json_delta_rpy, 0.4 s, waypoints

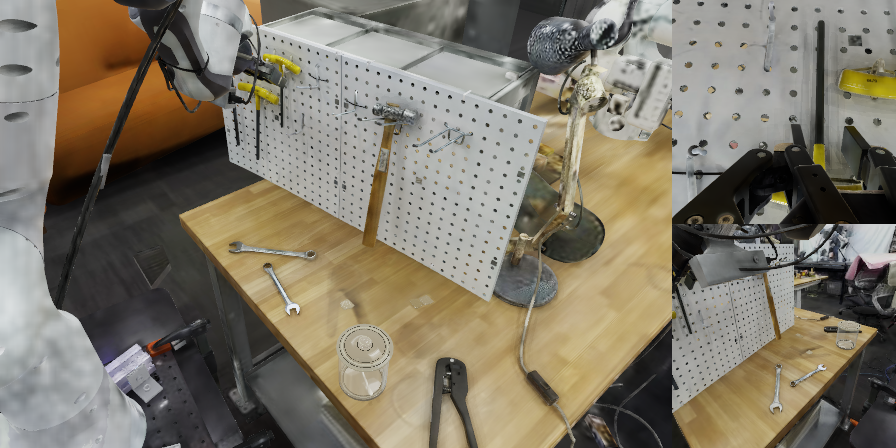R 537 464 325, 73 21 -65, -29 96 -1, 34. Camera 114 -449 756, 41 65 -64, 84 -54 0

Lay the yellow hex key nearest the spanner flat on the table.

{"arm": {"position": {"x": 14.7, "y": 5.8, "z": -23.1}, "rotation": {"roll": 0.5, "pitch": 0.1, "yaw": 0.5}, "grip": 0.39}}
